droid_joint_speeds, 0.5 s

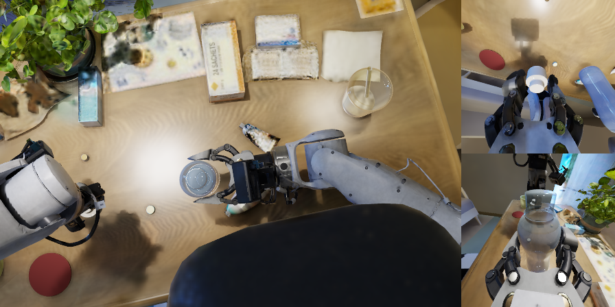R joints -72 -57 41 -92 -82 -39 -22, 296 63 172, 7 100 -2, 99 -7 13, 72. L joints -38 -42 65 -121 -81 41 -4, 295 265 149, 1 -1 -100, 41 -91 2, 41. Camera 187 20 1059, 16 -4 -99, -22 -97 0

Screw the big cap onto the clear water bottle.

[0.11, -0.06, -0.14, 0.07, 0.06, 0.03, 0.03, 0.49, -0.33, -0.22, -0.03, -0.19, 0.01, 0.01, -0.21, 0.75]
